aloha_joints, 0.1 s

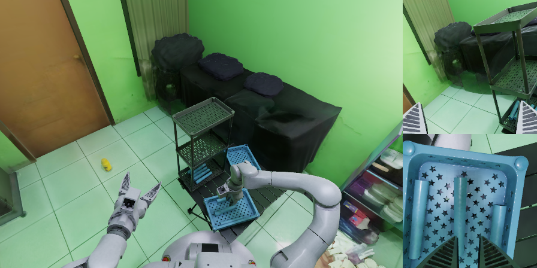R joints 77 -42 -120 -126 40 -45 61, 413 -95 93, 4 3 -100, 90 44 4, 26. L joints 137 50 -168 -142 -167 65 39, 290 291 486, 94 -1 -34, -11 -96 -27, 119. Camera -125 59 1187, 70 2 -72, 5 -100 2
[2.397, 0.874, -2.941, -2.478, -2.919, 1.129, 0.673, 0.99, 1.343, -0.724, -2.091, -2.200, 0.701, -0.790, 1.067, 0.22]

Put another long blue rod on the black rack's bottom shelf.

[2.397, 0.874, -2.941, -2.478, -2.919, 1.129, 0.673, 0.99, 1.344, -0.721, -2.095, -2.205, 0.704, -0.798, 1.068, 0.23]
